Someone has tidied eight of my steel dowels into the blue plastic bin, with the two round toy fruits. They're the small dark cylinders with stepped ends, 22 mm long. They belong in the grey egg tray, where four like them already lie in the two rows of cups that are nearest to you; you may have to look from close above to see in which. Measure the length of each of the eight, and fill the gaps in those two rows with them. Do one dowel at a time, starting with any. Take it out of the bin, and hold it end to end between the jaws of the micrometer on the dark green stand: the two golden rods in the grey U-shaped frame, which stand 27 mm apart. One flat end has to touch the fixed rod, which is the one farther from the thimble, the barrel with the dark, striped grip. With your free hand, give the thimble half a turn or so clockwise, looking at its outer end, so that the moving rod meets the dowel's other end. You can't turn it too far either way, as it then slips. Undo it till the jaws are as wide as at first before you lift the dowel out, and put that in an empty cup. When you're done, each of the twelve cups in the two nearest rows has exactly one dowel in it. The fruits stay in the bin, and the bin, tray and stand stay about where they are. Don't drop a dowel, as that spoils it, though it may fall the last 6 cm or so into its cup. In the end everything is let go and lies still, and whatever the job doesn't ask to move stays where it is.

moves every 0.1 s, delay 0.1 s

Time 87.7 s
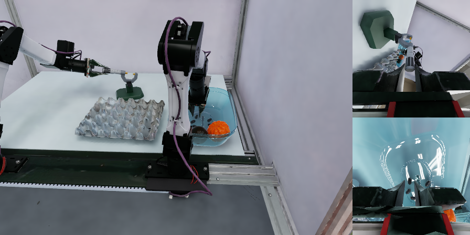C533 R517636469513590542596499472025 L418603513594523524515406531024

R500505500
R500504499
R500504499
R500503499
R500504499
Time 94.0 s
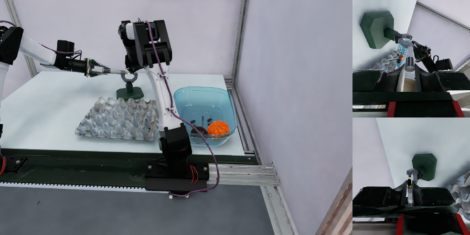C533 R445609521509583555509554417012 L418603514594523524515406531024

R498500499
hold
hold
hold
hold
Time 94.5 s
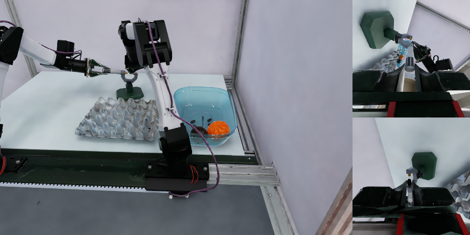C533 R444609521508583555509554416012 L418603514594523524515406531024

hold
R500502502
R499504503
R499506504
R498507506499500500490
R498507506
R498505506
R499503503
R499501503
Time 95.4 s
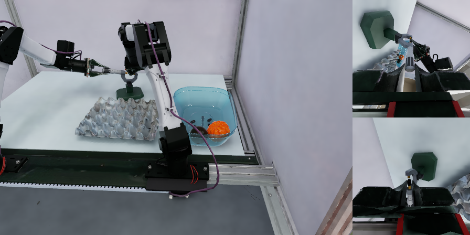C533 R444611522508584554510553416012 L418603514594523524515406531024

R499501503
R499501503
R499501502
R499501502
R499501502
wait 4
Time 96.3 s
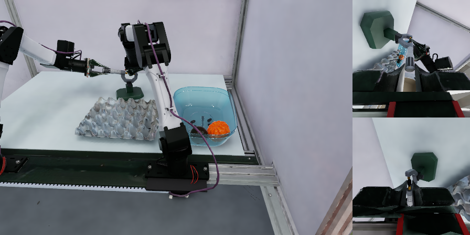C533 R443612523508584554509553416012 L418603514594523524515406531024

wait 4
R501499501501501499490
R502499501
R504499502501501498490
R507500503501502497490
R507500503501502497490 L500501499514503504490
R507501502501502497490 L500500499527507507490
R507501502500502497490 L500500499548512512490
R506501501500502497490 L500500499563516516490
R505502501500501497490 L500500498575519519490
R506503499500501497490 L499500497581520521490
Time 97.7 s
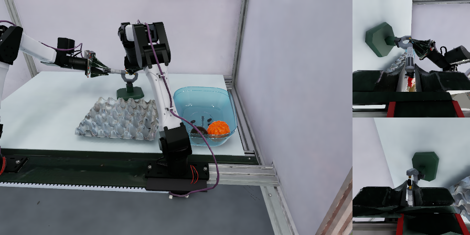C533 R444611523508583555509554416012 L418603514595522524527406481024

R505503499 L499499495584521522490
R504502499 L499499495585521522490
R503503498 L499498494585522523490
R502503498 L499498493585522523490
R502503498 L499497492583522522490
